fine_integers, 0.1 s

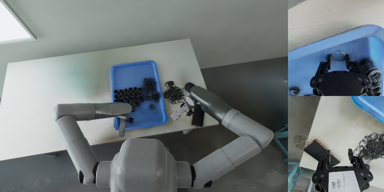R 378 -259 126, 0 0 -100, 76 64 0, 44. L 331 132 12, 1 0 -100, 17 99 0, 34. Camera 24 -5 1199, 39 2 -92, 3 -100 -1
37764,-25948,12639,13244,28480,39,4371,33077,13157,1195,2671,31245,-14,3407

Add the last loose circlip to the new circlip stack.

37788,-25938,12642,13252,28472,50,4280,33074,13154,1199,2681,31242,27,2763
